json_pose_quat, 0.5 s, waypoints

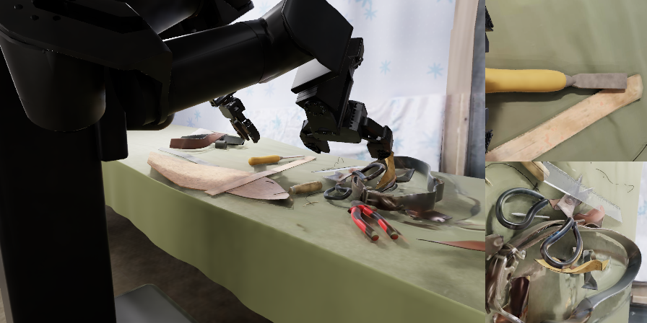R 266 -327 143, 78 23 -58, 28 -96 -1, 82. L 485 182 90, 54 -15 -83, -26 -96 0, 48. Camera -345 -668 285, 66 71 -23, 73 -68 0
{"right": {"position": [0.266, -0.327, 0.143], "rotation": [0.069, -0.880, -0.124, -0.453], "gripper": 0.082}, "left": {"position": [0.485, 0.182, 0.090], "rotation": [0.041, 0.948, -0.127, 0.288], "gripper": 0.048}}

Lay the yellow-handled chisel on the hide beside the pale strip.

{"left": {"position": [0.545, 0.165, 0.033], "rotation": [0.041, 0.948, -0.126, 0.288], "gripper": 0.049}}
